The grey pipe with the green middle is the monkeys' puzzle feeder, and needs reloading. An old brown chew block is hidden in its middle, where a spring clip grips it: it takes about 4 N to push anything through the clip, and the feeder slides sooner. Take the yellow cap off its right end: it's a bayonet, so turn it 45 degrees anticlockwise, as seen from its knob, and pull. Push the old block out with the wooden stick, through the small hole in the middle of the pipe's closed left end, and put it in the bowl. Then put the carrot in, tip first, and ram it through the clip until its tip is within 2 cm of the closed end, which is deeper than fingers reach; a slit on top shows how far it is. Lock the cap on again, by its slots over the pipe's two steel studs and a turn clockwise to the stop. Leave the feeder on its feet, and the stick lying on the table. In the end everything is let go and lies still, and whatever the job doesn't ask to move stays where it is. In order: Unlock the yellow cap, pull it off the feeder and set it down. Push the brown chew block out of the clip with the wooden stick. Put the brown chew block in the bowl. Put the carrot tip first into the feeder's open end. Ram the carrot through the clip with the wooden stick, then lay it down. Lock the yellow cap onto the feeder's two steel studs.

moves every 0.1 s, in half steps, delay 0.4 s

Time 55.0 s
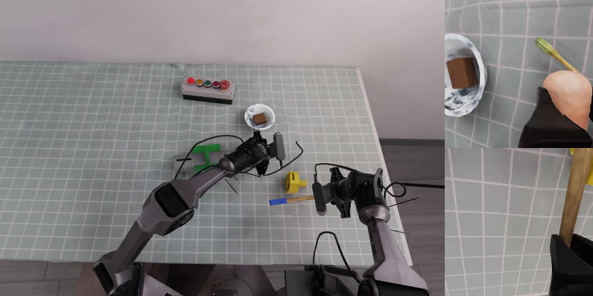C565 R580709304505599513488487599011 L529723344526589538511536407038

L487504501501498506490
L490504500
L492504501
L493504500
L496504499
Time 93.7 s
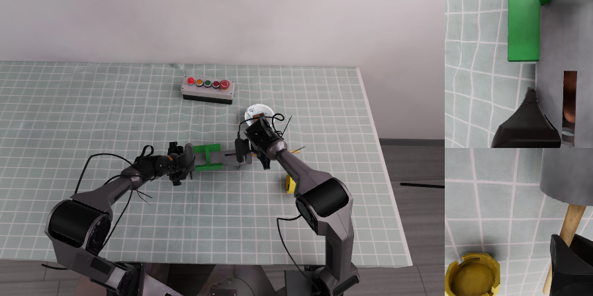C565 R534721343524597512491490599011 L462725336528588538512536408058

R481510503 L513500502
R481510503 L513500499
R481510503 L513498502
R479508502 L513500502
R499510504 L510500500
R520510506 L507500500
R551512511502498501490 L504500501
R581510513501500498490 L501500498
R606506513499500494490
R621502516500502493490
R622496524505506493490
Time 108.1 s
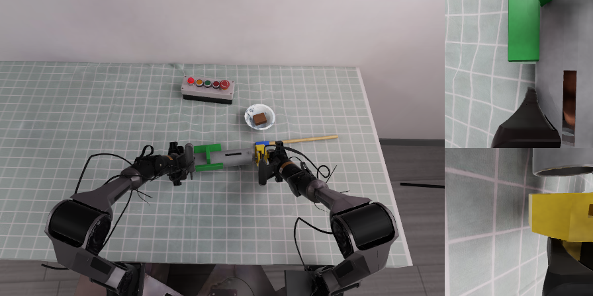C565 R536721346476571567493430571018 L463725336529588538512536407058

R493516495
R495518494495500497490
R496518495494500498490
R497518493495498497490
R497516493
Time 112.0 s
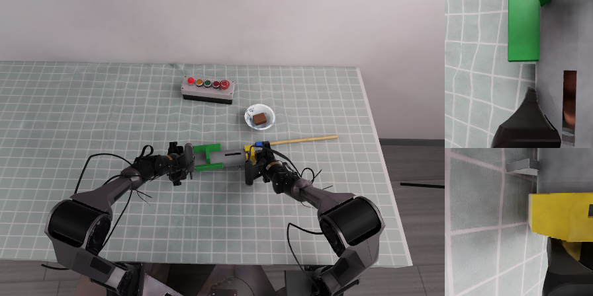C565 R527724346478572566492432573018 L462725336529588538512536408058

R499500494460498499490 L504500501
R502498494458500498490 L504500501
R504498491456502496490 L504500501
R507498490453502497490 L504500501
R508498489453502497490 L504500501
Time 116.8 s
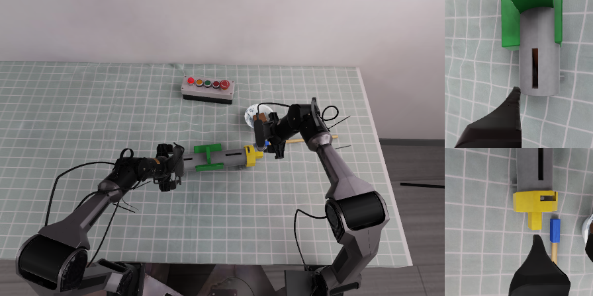C565 R530701344472596510490486599048 L457710325529589534511532406084

R509520504 L499480512507498497500
R508518503 L500488507
R506516502 L499494504
R504512501
R503506500
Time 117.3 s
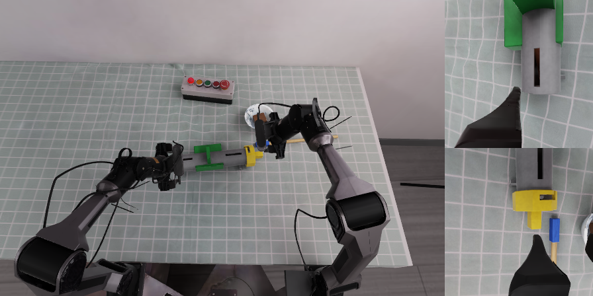C565 R530702345472596511490486598048 L457708326529589536511534407084

hold
hold
hold
hold
hold
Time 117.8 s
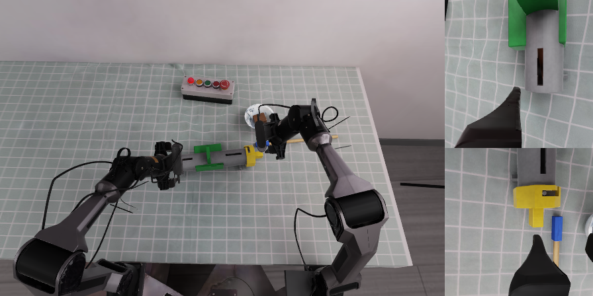C565 R531704345474596510489487599048 L457707327529588536511535407084

hold
hold
hold
hold
hold
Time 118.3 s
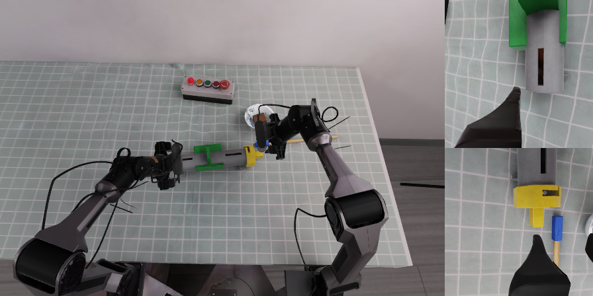C565 R531704345474596510489487599048 L457707327529588537512535407084

hold
hold
hold
hold
hold
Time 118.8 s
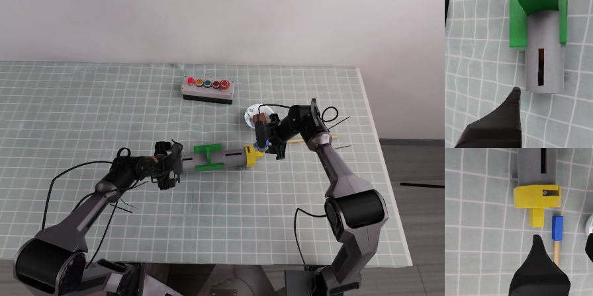C565 R531704345474596509489487599048 L457707327530588537512535407084

done
